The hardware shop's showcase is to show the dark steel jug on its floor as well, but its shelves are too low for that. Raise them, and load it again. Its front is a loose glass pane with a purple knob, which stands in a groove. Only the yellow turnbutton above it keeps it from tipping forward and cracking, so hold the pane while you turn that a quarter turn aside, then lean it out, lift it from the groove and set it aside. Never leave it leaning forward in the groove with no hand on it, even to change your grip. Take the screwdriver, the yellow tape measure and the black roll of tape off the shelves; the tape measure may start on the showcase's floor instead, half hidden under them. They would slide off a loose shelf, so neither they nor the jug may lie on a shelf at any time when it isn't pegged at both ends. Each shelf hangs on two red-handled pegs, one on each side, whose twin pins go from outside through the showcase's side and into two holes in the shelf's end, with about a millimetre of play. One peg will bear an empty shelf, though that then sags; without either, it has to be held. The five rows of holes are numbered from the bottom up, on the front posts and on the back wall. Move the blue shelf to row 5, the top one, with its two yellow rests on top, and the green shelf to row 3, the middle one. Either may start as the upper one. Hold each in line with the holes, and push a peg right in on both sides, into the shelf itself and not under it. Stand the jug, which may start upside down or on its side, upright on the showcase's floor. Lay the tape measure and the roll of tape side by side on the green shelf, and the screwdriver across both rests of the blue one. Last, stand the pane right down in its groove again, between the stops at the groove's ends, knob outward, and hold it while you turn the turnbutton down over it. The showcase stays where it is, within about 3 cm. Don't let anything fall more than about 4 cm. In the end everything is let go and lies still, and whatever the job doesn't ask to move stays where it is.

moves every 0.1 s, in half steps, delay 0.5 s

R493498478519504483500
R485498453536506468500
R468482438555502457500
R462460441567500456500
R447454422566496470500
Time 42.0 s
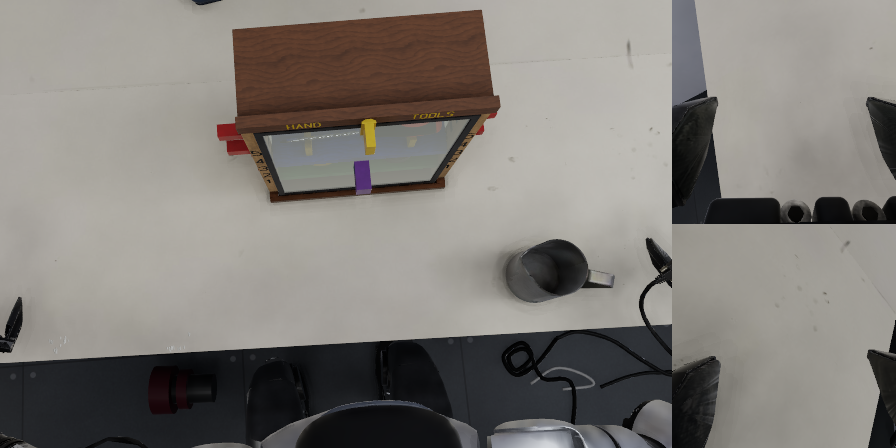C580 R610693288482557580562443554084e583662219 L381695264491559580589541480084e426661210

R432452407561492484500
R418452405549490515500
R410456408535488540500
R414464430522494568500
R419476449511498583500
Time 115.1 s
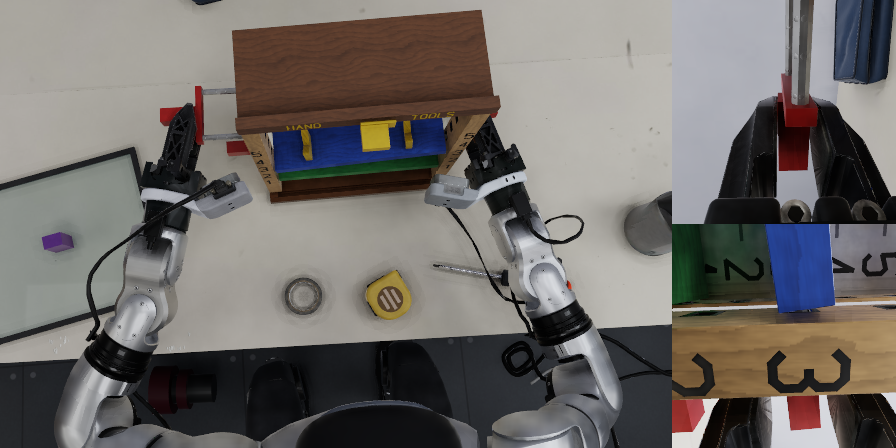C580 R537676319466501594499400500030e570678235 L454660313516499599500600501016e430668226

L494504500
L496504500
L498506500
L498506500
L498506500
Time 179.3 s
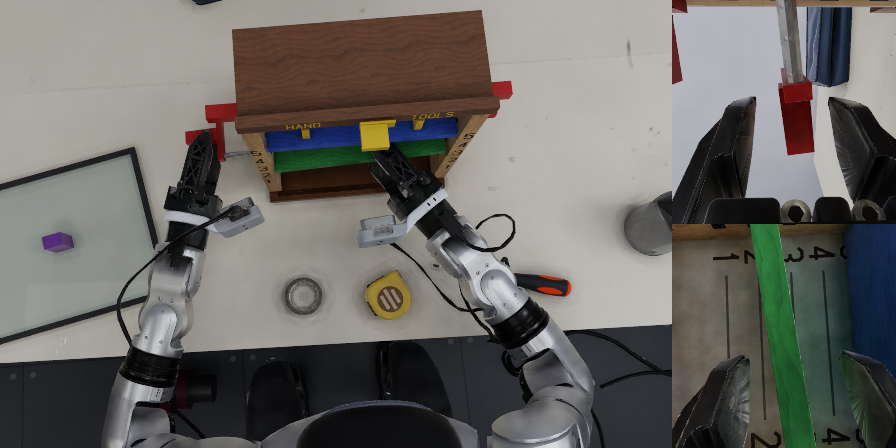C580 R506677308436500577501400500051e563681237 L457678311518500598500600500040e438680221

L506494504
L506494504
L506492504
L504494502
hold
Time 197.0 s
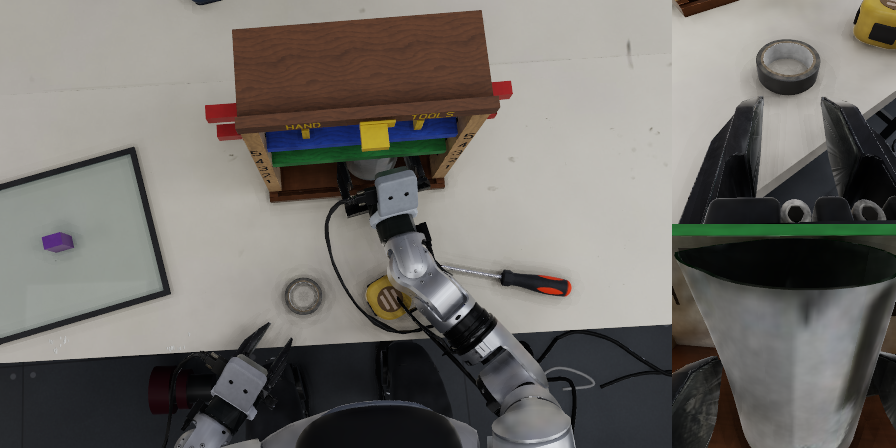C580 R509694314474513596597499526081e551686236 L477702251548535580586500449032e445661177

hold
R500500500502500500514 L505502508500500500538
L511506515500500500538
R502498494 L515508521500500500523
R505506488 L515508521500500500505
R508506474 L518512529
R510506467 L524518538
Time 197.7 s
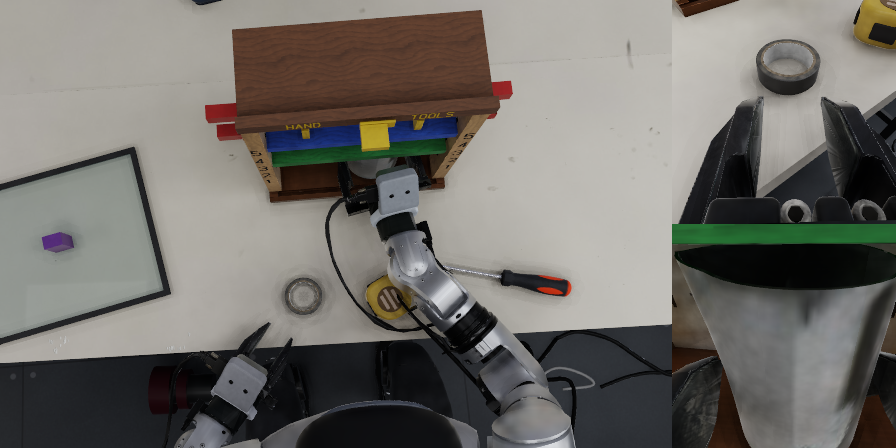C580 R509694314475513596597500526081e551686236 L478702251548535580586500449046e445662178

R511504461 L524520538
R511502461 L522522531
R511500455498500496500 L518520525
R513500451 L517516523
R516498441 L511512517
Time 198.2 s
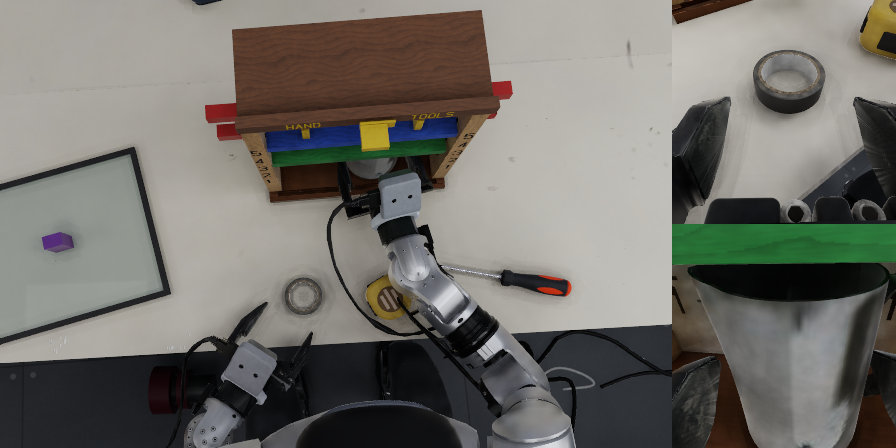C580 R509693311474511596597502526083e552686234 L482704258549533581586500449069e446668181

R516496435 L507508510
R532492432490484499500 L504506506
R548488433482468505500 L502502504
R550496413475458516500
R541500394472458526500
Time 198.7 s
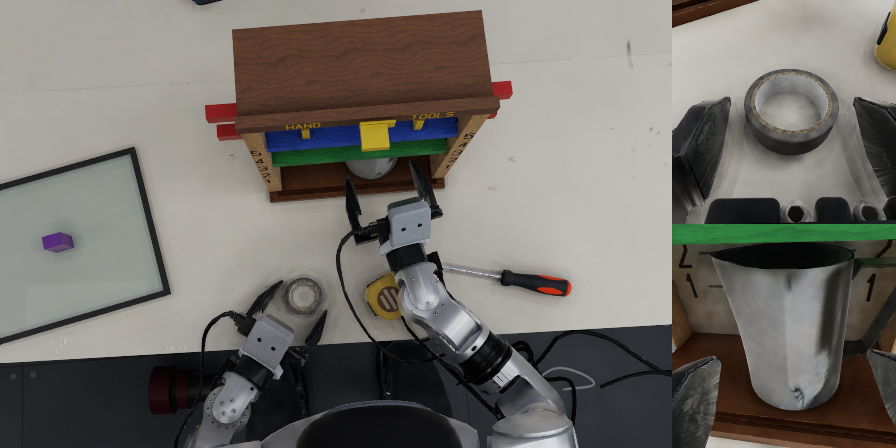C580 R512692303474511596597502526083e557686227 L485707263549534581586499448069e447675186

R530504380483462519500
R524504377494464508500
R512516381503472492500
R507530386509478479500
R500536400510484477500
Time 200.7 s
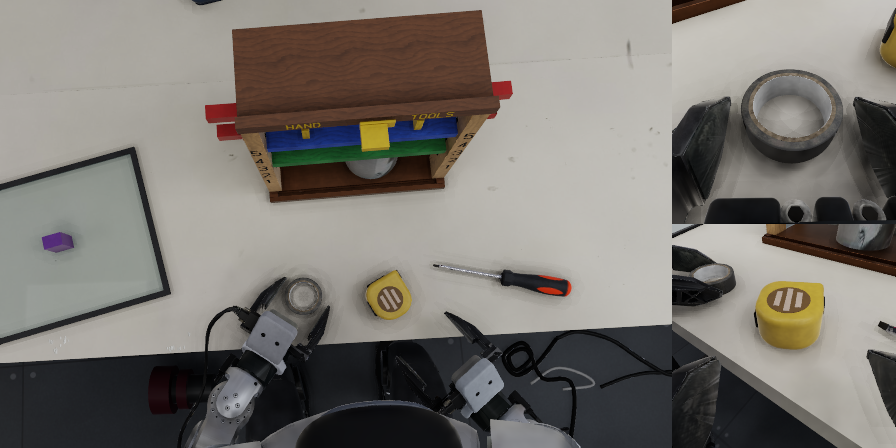C580 R525700249438529573576500565083e576658193 L486708264549535580586499448069e448676187

hold
L500500500500500500460
L500500500500500500460
L500500500500500500460
L500500500500500500460
L500490500500500500460
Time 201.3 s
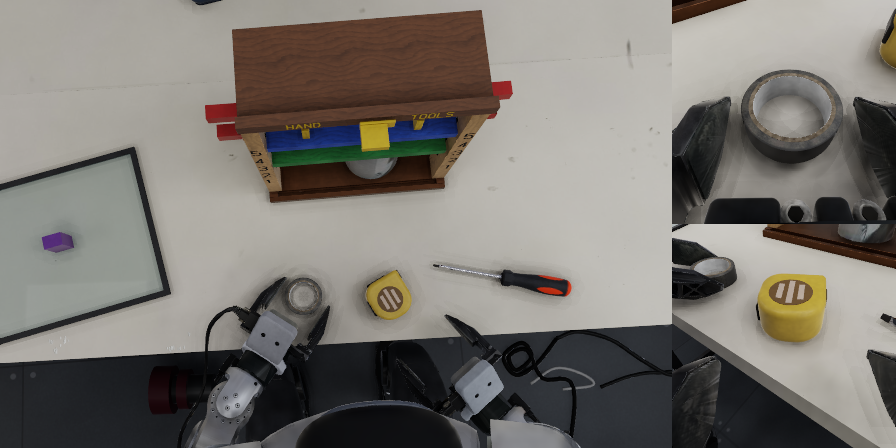C580 R525701249438530572576500565083e576657192 L486708264549535580586500448069e448676187

L500478500500500500460
L488460505503498490490
L473452508503494482490
L454436525504490466490
L441420540507486454490
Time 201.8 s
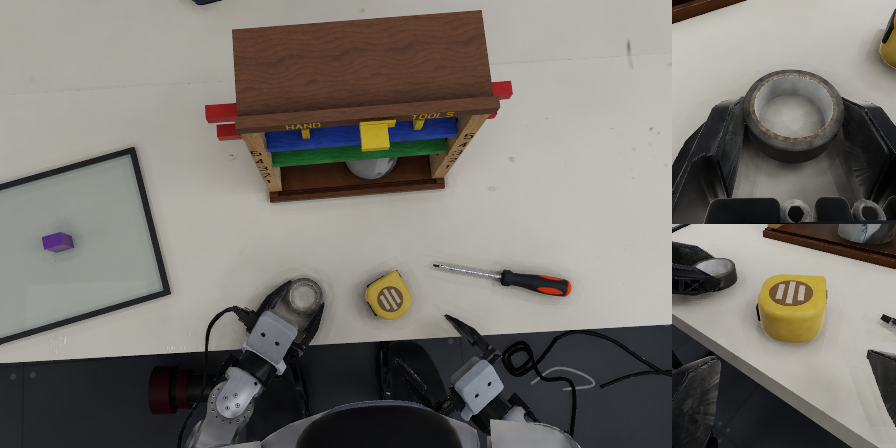C580 R525701249438530572576500565083e576657193 L486708264549535580586500448051e447676187

L450418555495486458490
L468422564484488467490
L504450566473490484490
L526476564468490496490
L546500557471486508490
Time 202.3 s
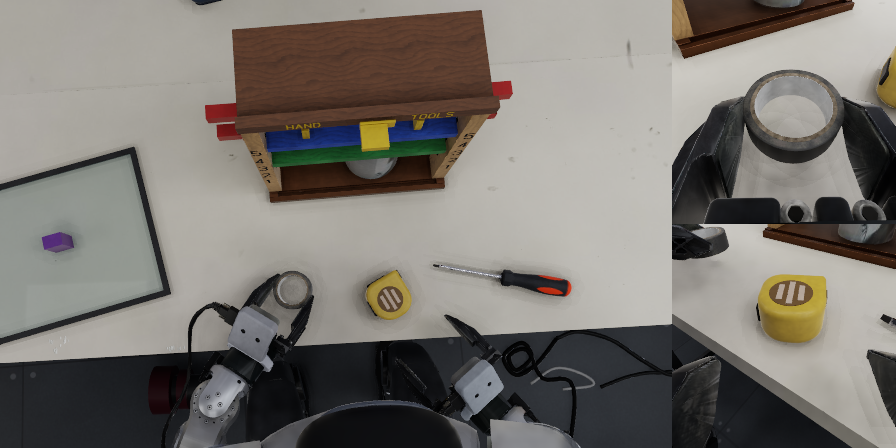C580 R525701249438530572576500565083e576657192 L480697268549525583587487453051e445675189

L553516549475484516490e516534621
L554506540492474524490e541534605
L548492535506466528490
L535464524520460527490
L521442517530460528490
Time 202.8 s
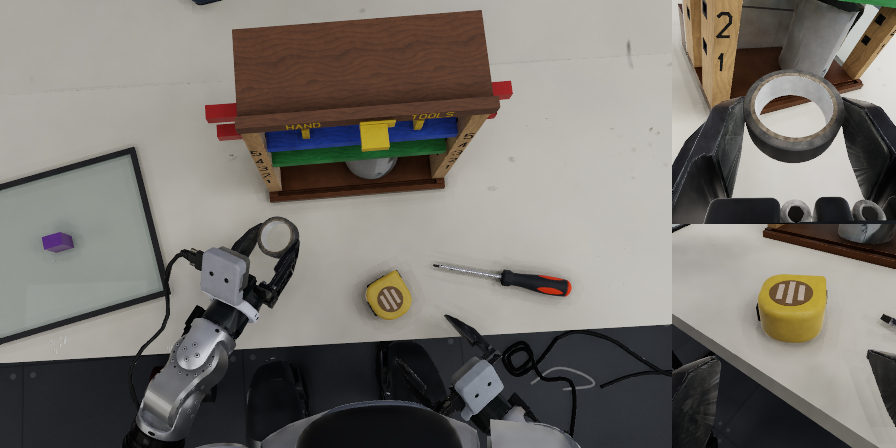C580 R525701249438530572576500565083e576657192 L481684285543529585589472464051e441680206

L507440510531466524490
L501444508529470520490
L498460506521478513490
L500472504513486509490
L498486504508492506490
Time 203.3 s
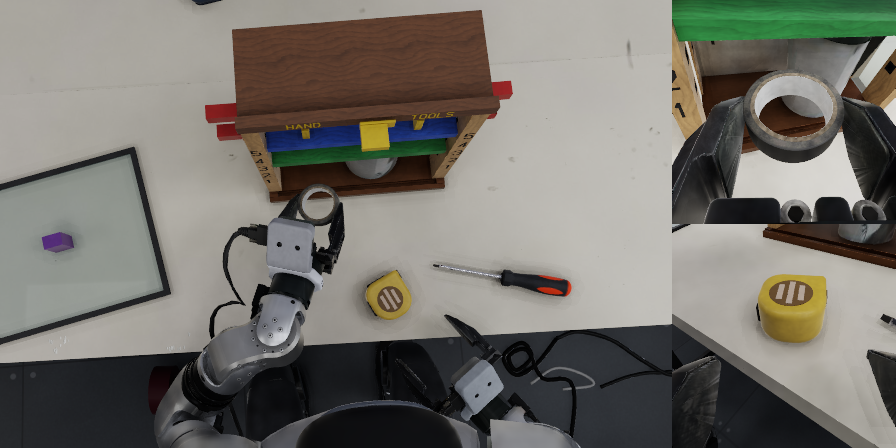C580 R525701249438530572576500565083e576657192 L492678292517528595598489486051e452687226

L500492504
L498496506
L498498506
L498496506
L498496506
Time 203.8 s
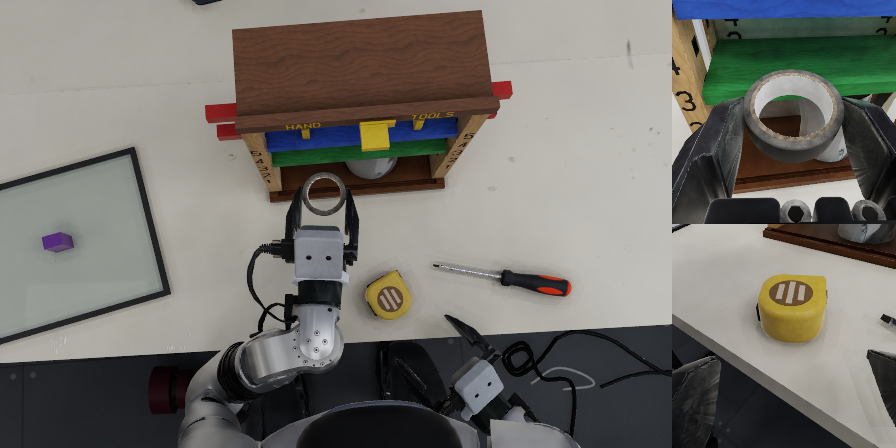C580 R525701249438530572576500565083e576657192 L492670292501515599600499499051e459688232

L498498504
hold
hold
hold
hold
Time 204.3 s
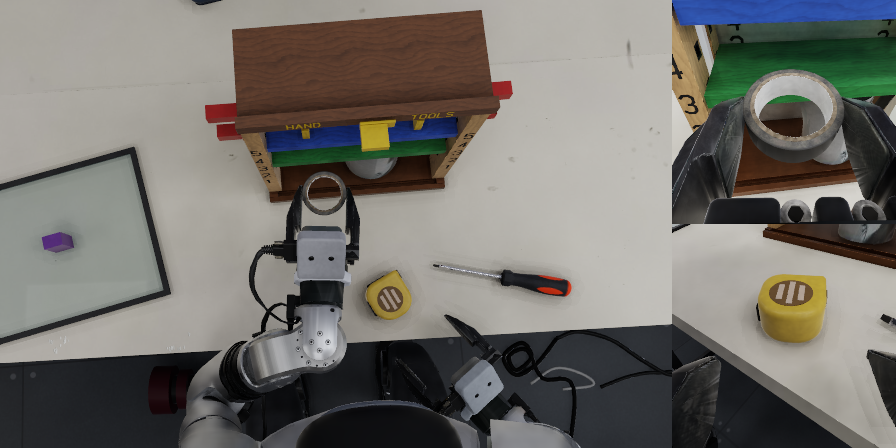C580 R525701249438530572576500565083e576657192 L492669293500514599600500499051e460688233

L501498518
L500498534
L499500544
L499504546
L499504544
L497502540
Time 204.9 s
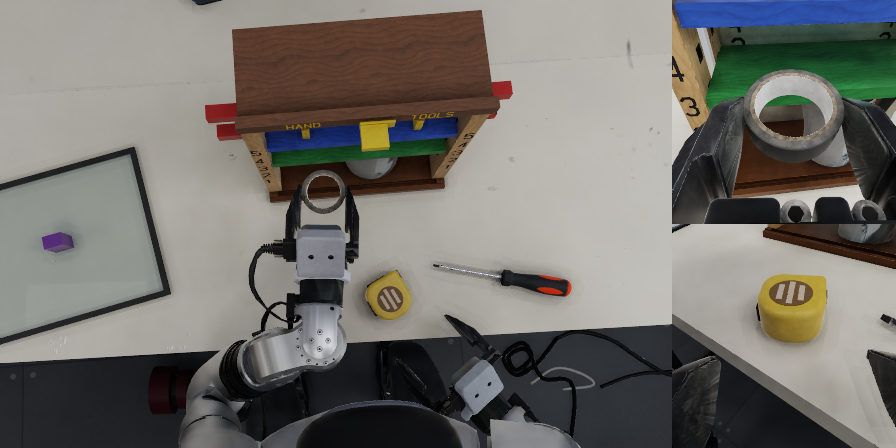C580 R525701249438530572576500565083e576657192 L492669294500513599600501500051e460688234

L498502538
L498500538
L498500536
L496500536
L496502526
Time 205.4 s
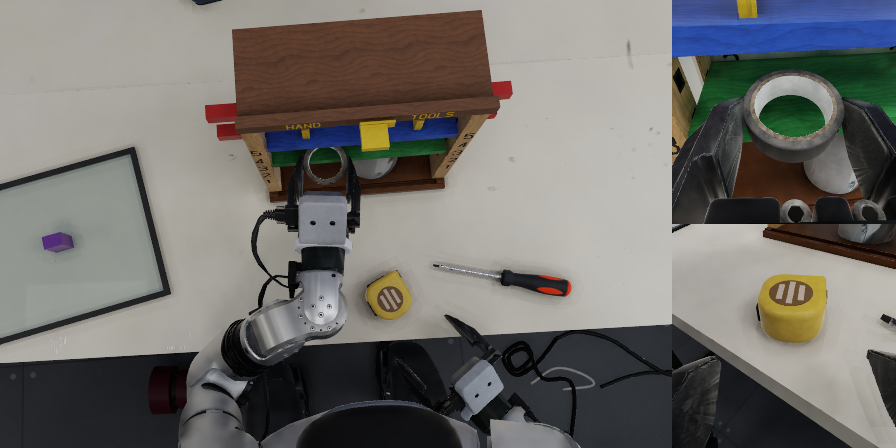C580 R525701249438530572576500565083e576657192 L492669303500514599600501500051e460686239

L497502518
L497500508
L498498504
L500496502
hold
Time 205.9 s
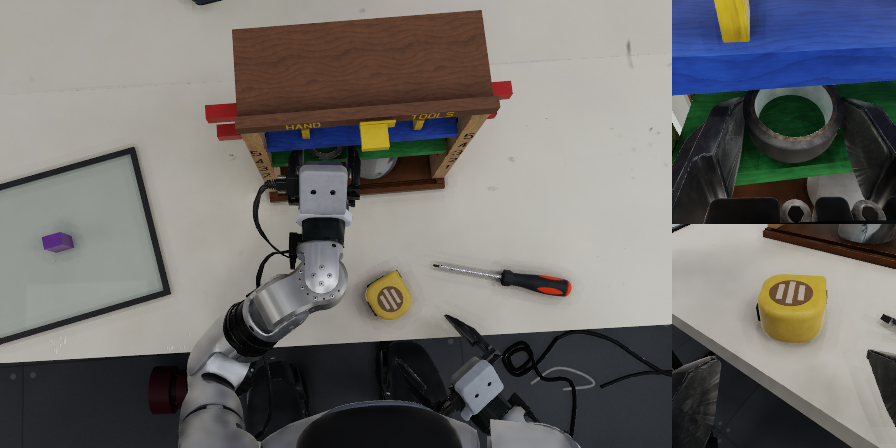C580 R525701249438530572576500565083e576657192 L492670310500514599600501500051e460684242

hold
L500496500
L500496500
L502496500
hold
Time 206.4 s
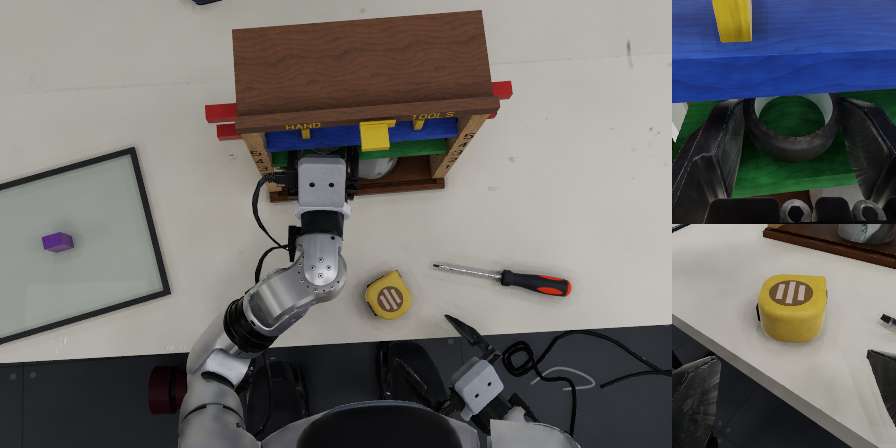C580 R525701249438530572576500565083e576657192 L492671312500514599600501500051e460683242

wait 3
R489506519 L500498498500500498514
R475510539 L500498500500500500513
R465516548 L501500492500500500510
R465520544 L499502486
R468520536 L500502472
R472516530 L500506462
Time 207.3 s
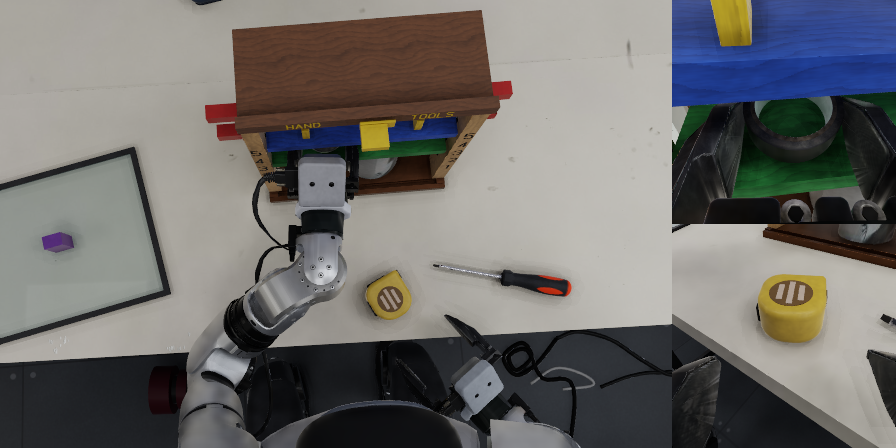C580 R525701250438530572576499566083e576659193 L492670312500514599600500500052e460684242

R479514523 L502506444
R483512521 L502506430
R489510515 L497508426496502500500
R491506511 L493510427494502500500
R496502506 L455536459484496497500
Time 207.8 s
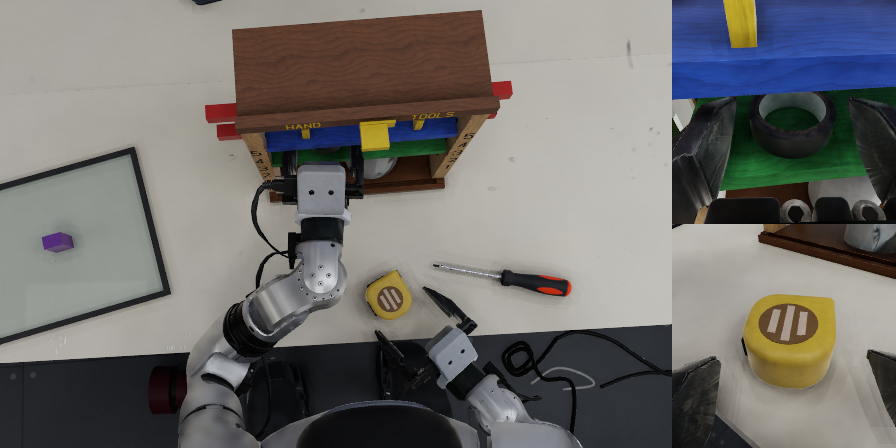C580 R517704260438529572575499566083e573668197 L492669308499512599600500501062e460685240

R498500504 L417560489472492494500
R500498504 L386570499466488492500
R500498504 L382562492469488488500
R500498504 L377548478472490494500
R500498504 L376536468474494498500
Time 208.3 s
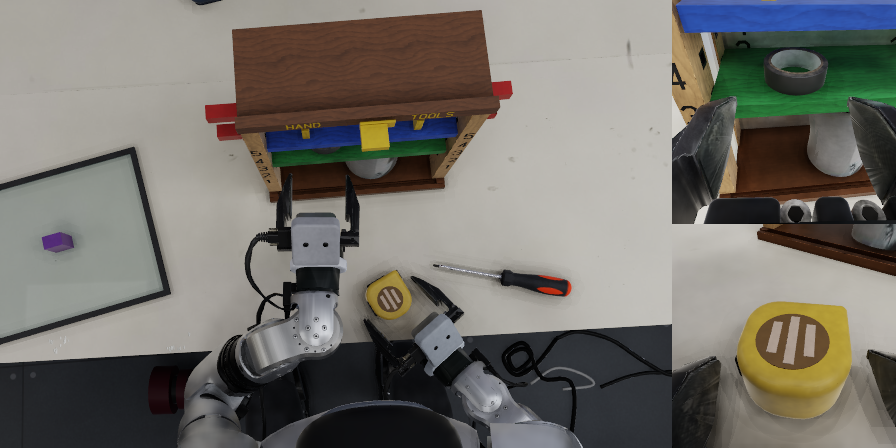C580 R515706262438530572575499566083e571672200 L489671294498516599600499502062e456687231

L372524466476496502500
L370514468480494505500
L361514473480490503500e446426438
L357514475480488501500e457426451
L358514471478484497500
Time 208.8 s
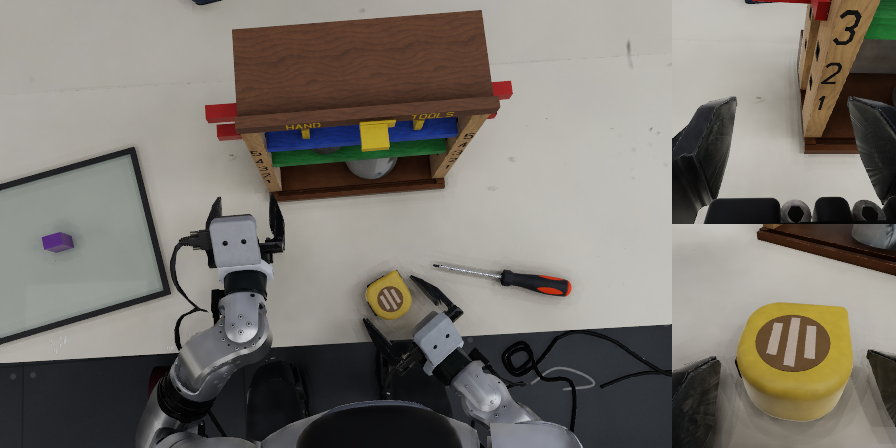C580 R515706262438530572576499565083e571672200 L461685291490539591599500511062e442682217

L356514465478482493500
L361514455479482491500
L363516447479480491500
L381510452482482493500
L399508457484484495500
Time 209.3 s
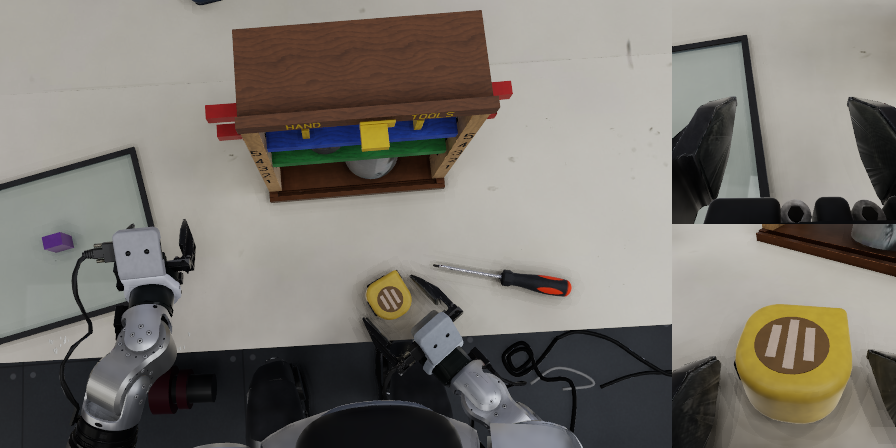C580 R515706263438530572576500565083e571672200 L432690284485555582599505515062e431669204

L428504467488488497500
L448502475490490497500
L469498484494494500500
L479496489
L485496491
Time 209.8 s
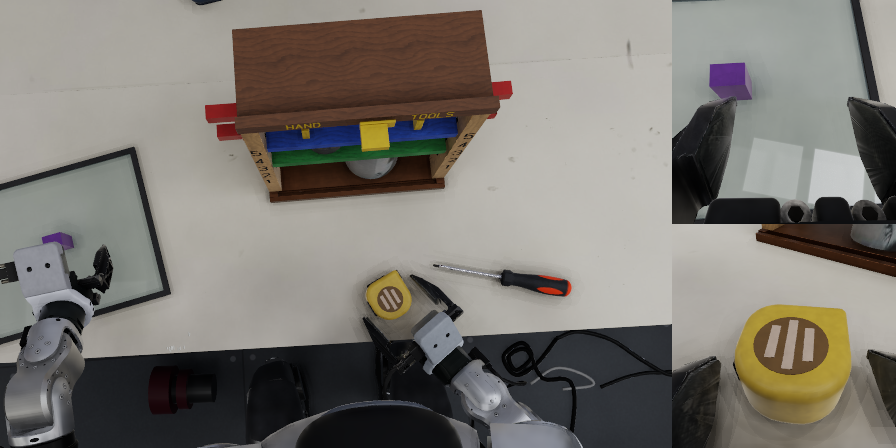C580 R515706263438530572576500565083e571672200 L410694276482567572597500524062e428660200

L487496491
L487496491
L490496495
L494498498
hold
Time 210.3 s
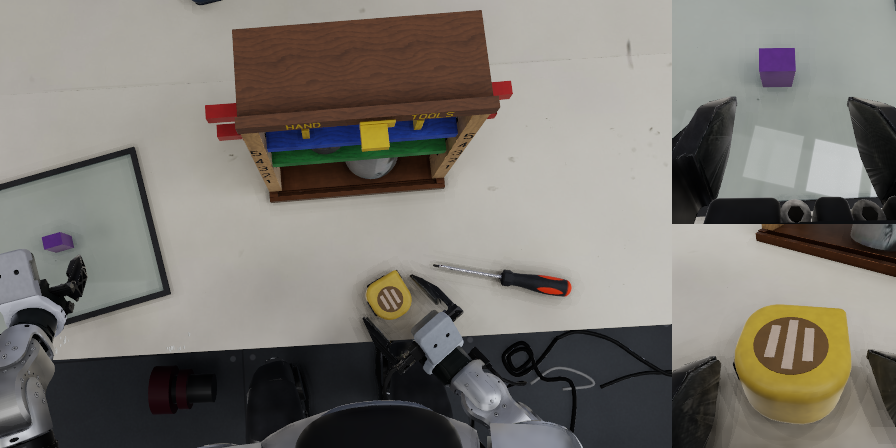C580 R515706263438530572576500565083e571672200 L403695273481570568596499527062e427658201

hold
hold
hold
R500500500500500502460
R500500500500500502460
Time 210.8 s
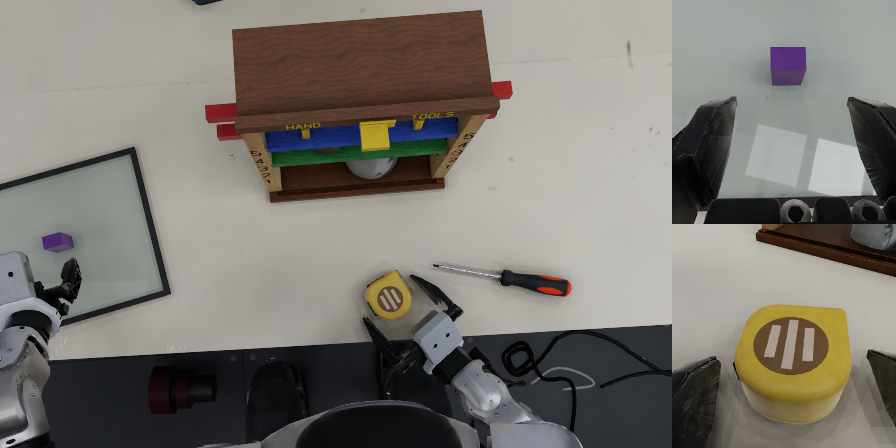C580 R515706263438530572576500565083e571672200 L401695272479571568596501529062e427657201

R500498502502500500460
R500498502502500500460
R500486502502500500460
R500476500500500500460
R511458509503502508490
R523444519507504514490
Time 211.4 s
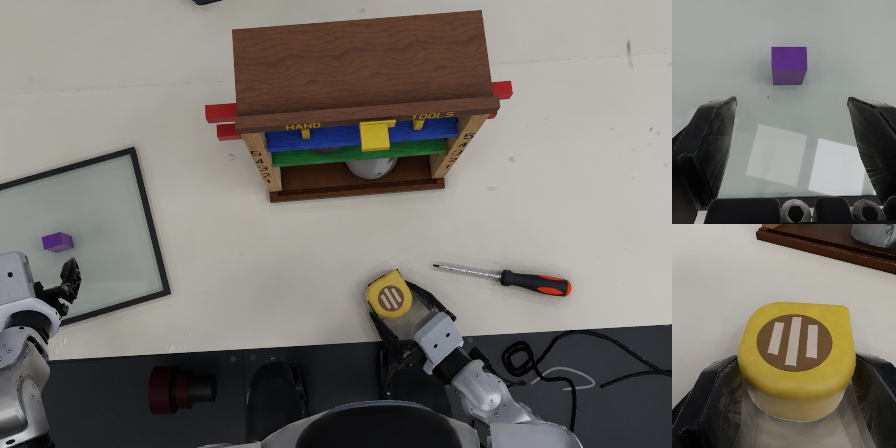C580 R515706263438530572576500565059e571672200 L401695272479571568596501529062e426657201

R545430543510510531490
R558418562511514545490
R541410577501518554490
R517410581491516554490
R485434577479522539490
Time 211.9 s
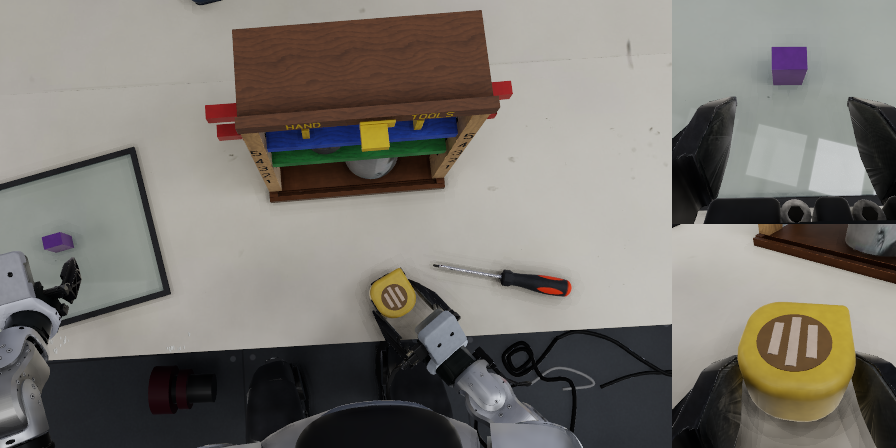C580 R517702264439529573577501564059e573671201 L401695272479571568596501529062e426657201

R473470572469530520490
R472484554478534495490
R477482539492536475490
R484466529504536466490
R484450527512536463490
